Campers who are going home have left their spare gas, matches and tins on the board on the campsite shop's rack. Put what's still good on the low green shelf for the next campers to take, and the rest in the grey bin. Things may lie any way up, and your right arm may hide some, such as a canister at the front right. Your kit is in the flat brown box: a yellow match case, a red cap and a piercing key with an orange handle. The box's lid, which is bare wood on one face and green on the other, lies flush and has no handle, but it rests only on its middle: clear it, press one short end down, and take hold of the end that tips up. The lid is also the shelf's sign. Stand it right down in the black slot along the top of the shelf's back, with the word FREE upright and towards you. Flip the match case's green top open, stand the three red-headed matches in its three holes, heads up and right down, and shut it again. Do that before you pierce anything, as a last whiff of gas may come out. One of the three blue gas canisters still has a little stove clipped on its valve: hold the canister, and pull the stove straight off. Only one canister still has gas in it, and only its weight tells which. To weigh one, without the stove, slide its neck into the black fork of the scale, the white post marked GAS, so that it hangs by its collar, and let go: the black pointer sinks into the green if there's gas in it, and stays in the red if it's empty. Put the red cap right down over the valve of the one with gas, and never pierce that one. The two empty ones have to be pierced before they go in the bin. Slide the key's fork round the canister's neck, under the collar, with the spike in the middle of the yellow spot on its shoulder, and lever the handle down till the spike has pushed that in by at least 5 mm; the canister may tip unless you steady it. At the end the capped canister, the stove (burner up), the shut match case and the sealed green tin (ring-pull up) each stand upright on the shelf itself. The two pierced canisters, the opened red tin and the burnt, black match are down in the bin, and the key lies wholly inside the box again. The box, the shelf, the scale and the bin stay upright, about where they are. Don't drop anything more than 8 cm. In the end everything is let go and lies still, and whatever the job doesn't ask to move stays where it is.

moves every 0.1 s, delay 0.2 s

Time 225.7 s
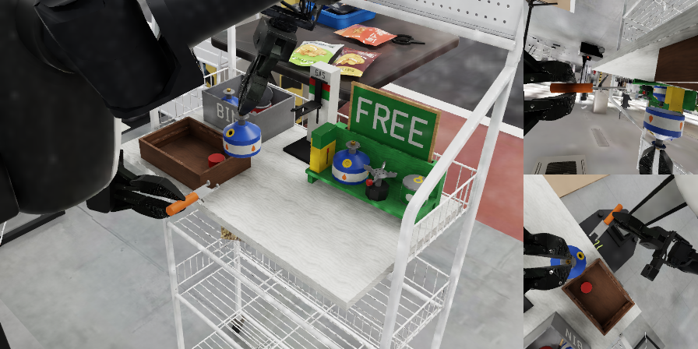C536 R491627480460592494486500599009e530530408 L467651439596504471509402516016e328610459

R504498538501512500493 L500498515510508499490
R503498524501507500493 L501499512507504499490
R503498524501507500493 L500498510506505499490
R503499532500510501493 L499498510508507499490
R504498538501512500493 L500499517510507499490
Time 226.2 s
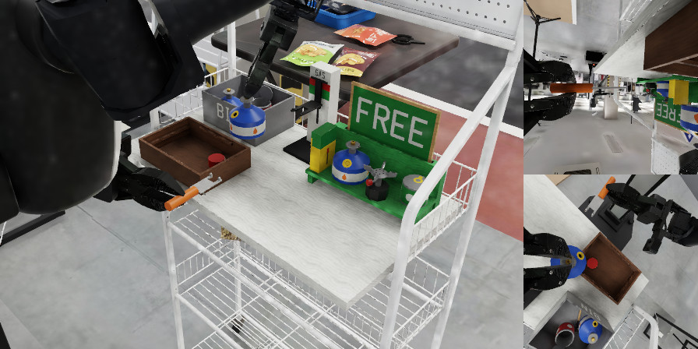C536 R492628496460592502505500600009e527532417 L467651442592507462509401504016e329610467

R503498524501507500493 L500499510507505499490
R503497524501507500493 L501499510507505499490
R503498532500510501493 L499499511508507499490
R503498539501511500493 L500499516510507499490
R503498525501508500493 L501499511507504500490
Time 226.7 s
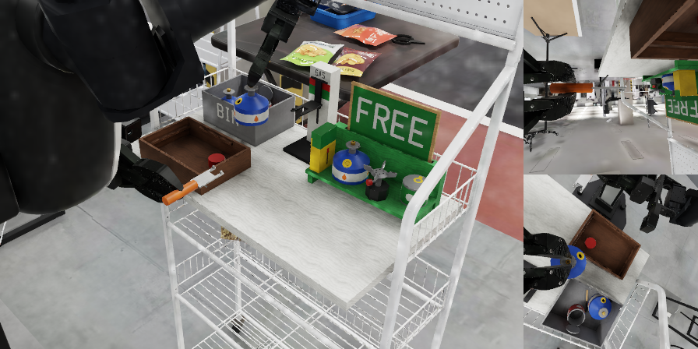C536 R494628511460591509522500598009e523535425 L466650446587512452508401490016e331609475

R504497524501508500493e493512511 L501499511508505499490
R505498532500510501493e488517517 L499498512510509499490
R501498532501509501493 L500498516510508499490
R502497526501508500492 L500498517512509498490
R503497521501507500493 L499499518514511498490
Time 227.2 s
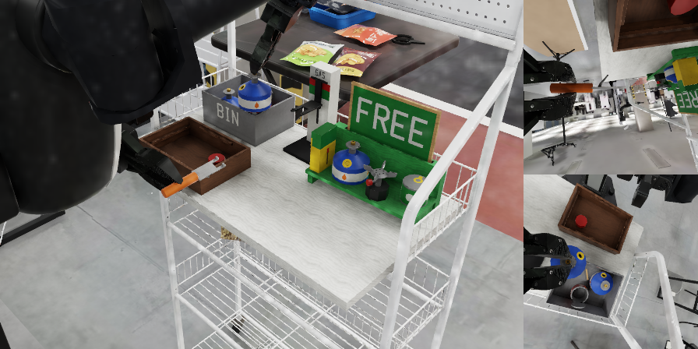C536 R495628526462591515538500593009e517541433 L465650451580519444504404474016e335608485

R501497512501504501493 L500497523515512498490
R501498504 L499497522515512498490
R501497502 L500498522516512498490
R500497502e503507499 L500498521515512499490
R500497501e503508498 L500497521515512498490
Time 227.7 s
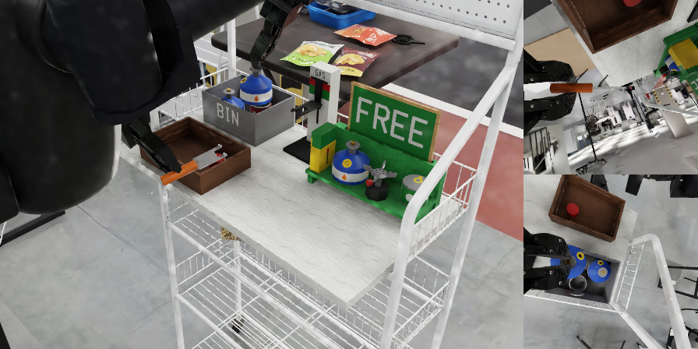C536 R496628532464591519545499589009e513544438 L463649460568532434494413451016e342605497

R497498501 L500497522515512498490
L500497521515512498490
R500498501 L500496521515512498490
R501498501 L499497520515512498490
L500497520516512498490
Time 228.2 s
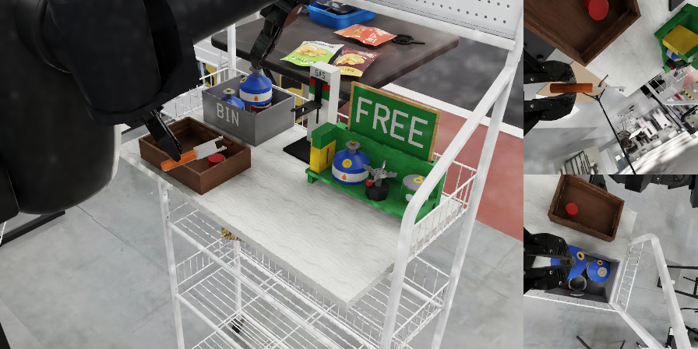C536 R496628532463591519545499589009e513546437 L462649470553549431479429433016e351600508

L499497520516512498490
L499496520515512498490
Re502508499 L498497520515512498490
Re502508499 L499497519515513498490
R497500500 L499499519515513499490
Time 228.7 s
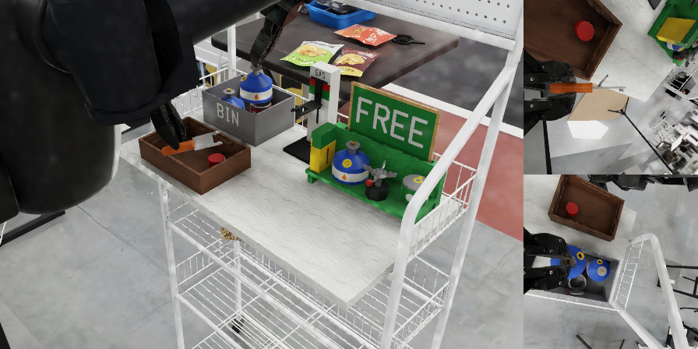C536 R496627532464591519545499589009e513546437 L460648480540566437461449423016e358593516

L499500519515513498490
R502499501 L498502519515512498490
R502499501 L497505519515512499490
L497507518515513499490
L497508518515513498490
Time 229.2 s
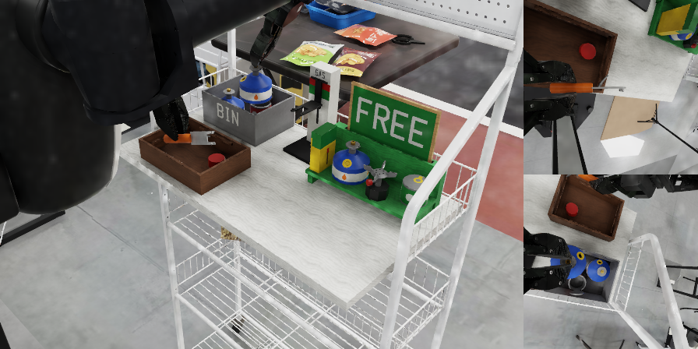C536 R496627532463591519545499589009e514547437 L459649489528581449443471423016e362585522

L497508518515513498490
Re501507499 L496508518514512499490
Re502507499 L497510516513511499490
R497500500 L497513516513511499490
L497515510508508499490
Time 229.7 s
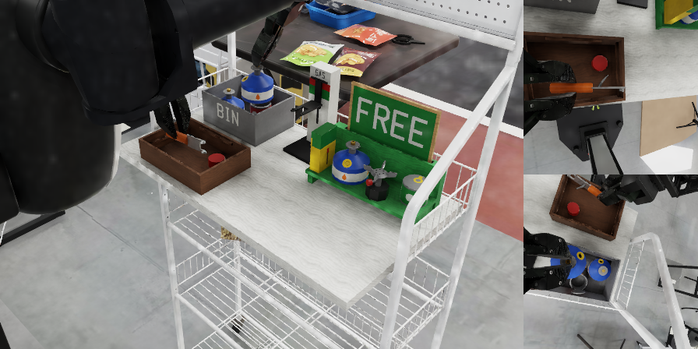C536 R496627532464591520545499589009e514548437 L457654499520592467426492433016e364579525

L498515505504504500490
L499513504
L500511501502501500490
L501508501
L500507500
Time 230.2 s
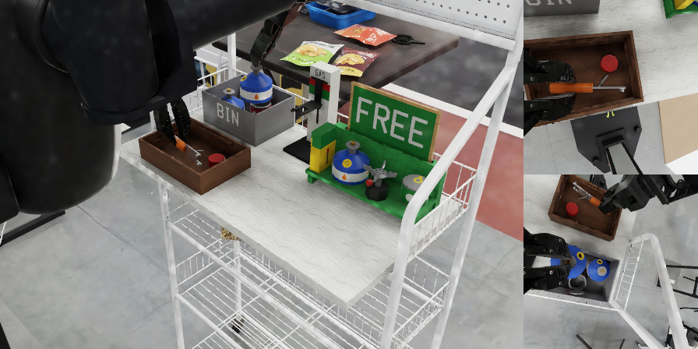C536 R496627533463591520545499589009e515549437 L456661503518595476420500441016e364579525

L501507501
Re501507500 L500508500
Re501507499 L500507500
L500505500
L501502500
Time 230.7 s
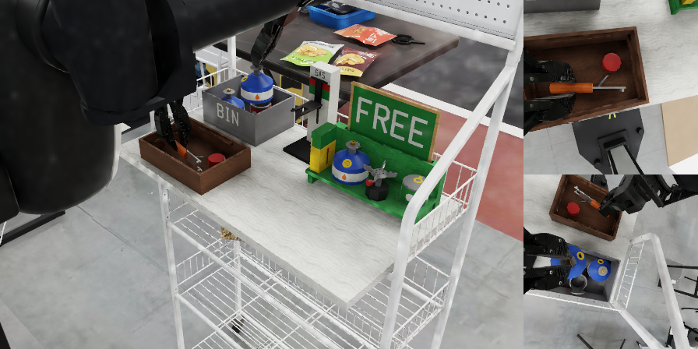C536 R496627532464591519545499589009e515550436 L456665503518596477419500441016e365580524

R501499501
hold
hold
hold
hold
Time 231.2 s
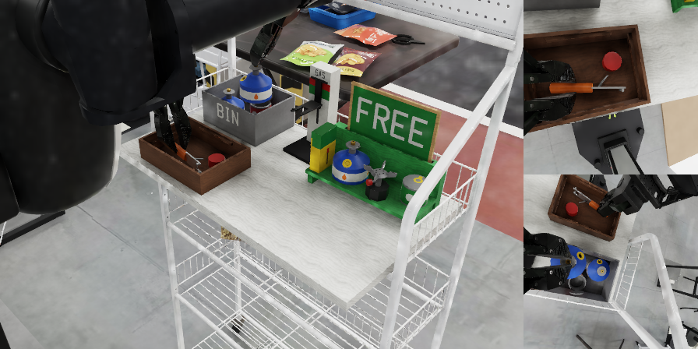C536 R496627533463591520545499589009e515551436 L456665503518596477419500441016e365580524

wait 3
R500507500500499499493 L500503499499500498490
R499513500501499499493 L500507498497499497490
R498525500 L497505500498498499514
R499534499 L498501501499499500509
R500525499 L499500501500500500507
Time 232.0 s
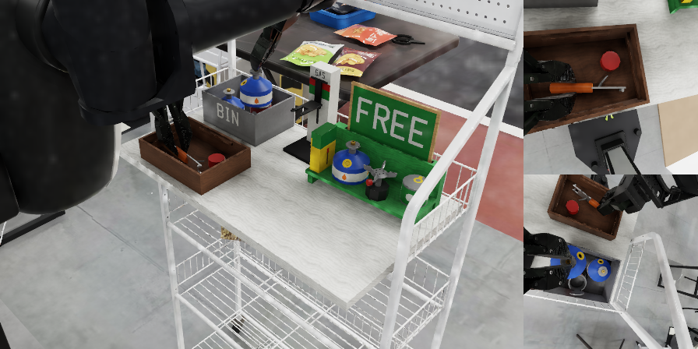C536 R495631533464591520544498590009e515553436 L456667502520595475420501441017e363581524

R500524500 L496487504
R501529502 L493474508
R500524499 L497479509
R500515500 L490482511
R501511503 L480479512
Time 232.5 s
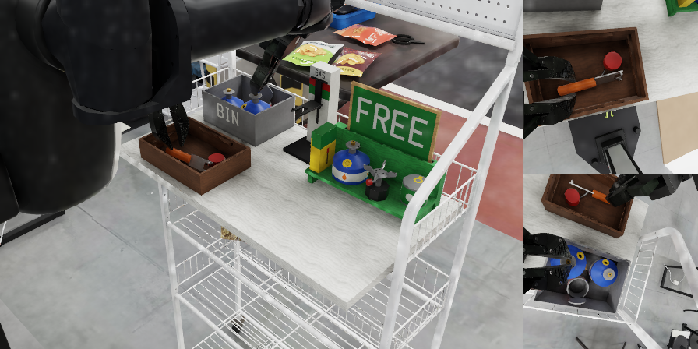C536 R495645532464591520544498590009e514560437 L454662504520594474420501440024e360578524

R500509501 L487483512
R500503500501500500514e501506498 L484488511
R500499501501500499510e502505497 L474488512
R499500500500500500507 L473488516
R497494494499498499505 L473492514
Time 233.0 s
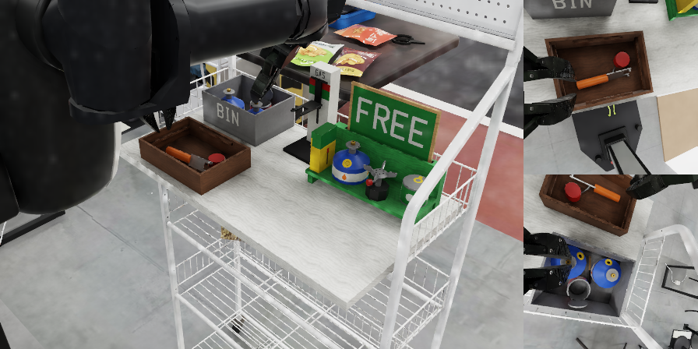C536 R496649532464591520544497590013e513563437 L446655509520594474419501441024e351572523

R498488488499497497500 L470495515
R499485488500496497500 L471498514
R491489481499493494511 L474504513
R484493473497490491511 L473510513
R485494480498491493508 L480509510
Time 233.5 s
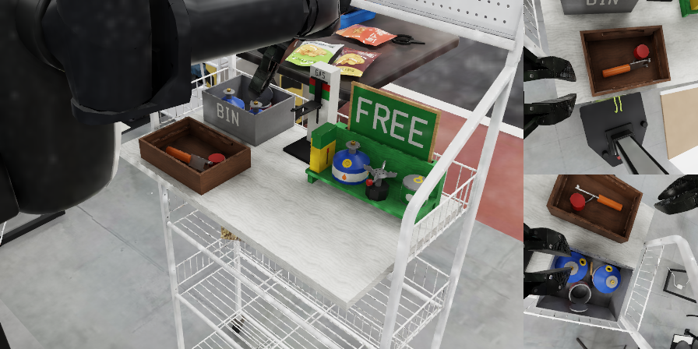C536 R495645527467593518540497591021e517560434 L432652516521594475419502441024e338565518

R486499480498491493523 L487508506
R486504474497490490521 L491507504
R484503478498491492515 L491507504
R484507479498491492506 L496504502
R485512476498490491500 L498501501
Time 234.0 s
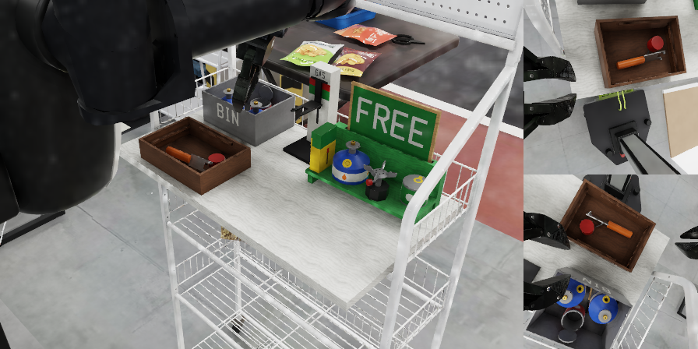C536 R487645515478597508524497597046e519553432 L424656520521594475420502441024e333563515

R482513476498490492500e499503502
R485513480498492493500e498506502
R486512484498493495500
R489510487499494496500
R493508491500496496500
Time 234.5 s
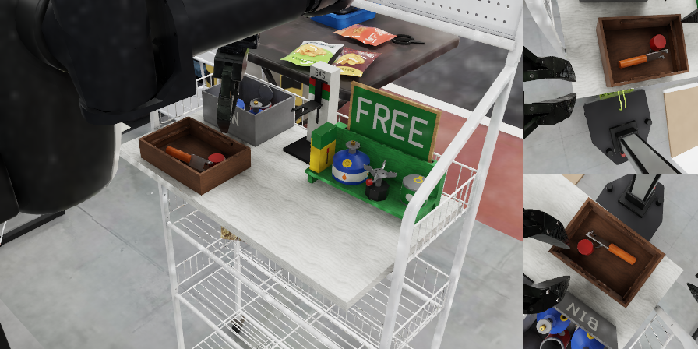C536 R480651504491600502509499600049e519552433 L423656520521594475420501440024e332563514

R494506493500496497500
R495503495500497498500
R496502497500498498500
R496502498501497498500e500509500
R496502498501497498500e501510499
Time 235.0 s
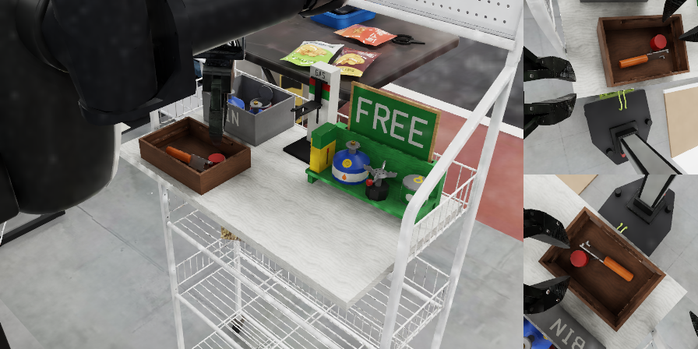C536 R477656498496600499503501600049e517553434 L423656520521595475420501440024e332563514

R495504495500498499500
R496502497500498498500
R497501499
R498499502
R500499503
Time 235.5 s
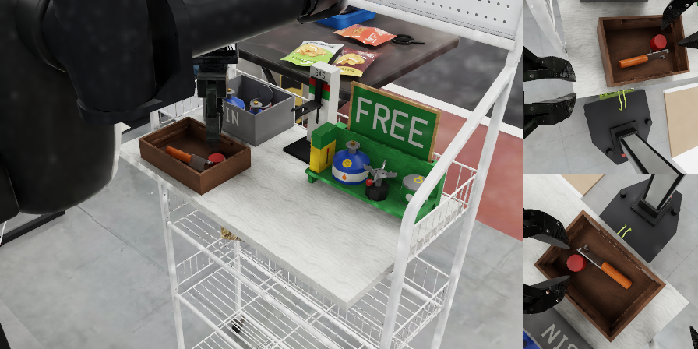C536 R476657496499600499499501600049e517555435 L423656520521595475420501440024e332563514

R500499502
R500498502
R500498503
R499499502
hold
hold
